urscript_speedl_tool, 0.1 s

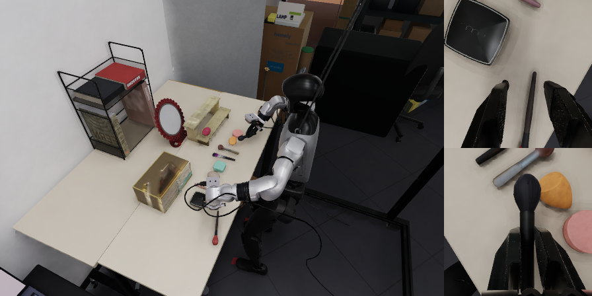R 134 918 998, -57 75 -34, -50 1 87, 13. L -33 910 579, -2 92 38, 100 0 7, 35. Camera 974, 0 71 70, 100 0 0

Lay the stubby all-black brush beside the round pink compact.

speedl(in_tool([-0.015, 0.060, -0.011, -0.31, -0.03, 0.32]), a=5) # right
rq_move(255) # right
speedl(in_tool([-0.107, 0.018, -0.022, -0.11, -0.22, 0.27]), a=5) # left
rq_move(144) # left
